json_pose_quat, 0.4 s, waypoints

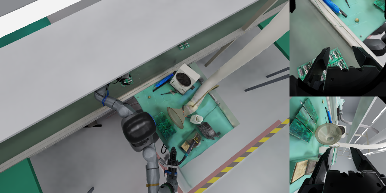R 123 -208 192, 62 77 -12, 2 14 99, 47. L 118 359 87, 55 -43 -71, -60 -80 1, 60. Camera 43 7 1073, 11 18 -98, 85 -52 0
{"right": {"position": [0.123, -0.208, 0.192], "rotation": [0.244, 0.222, 0.716, 0.615], "gripper": 0.047}, "left": {"position": [0.118, 0.359, 0.087], "rotation": [0.124, 0.878, -0.293, 0.357], "gripper": 0.060}}

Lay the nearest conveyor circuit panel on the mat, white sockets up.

{"right": {"position": [0.123, -0.208, 0.193], "rotation": [0.244, 0.221, 0.716, 0.616]}, "left": {"position": [0.070, 0.436, 0.066], "rotation": [0.040, 0.927, -0.104, 0.358]}}
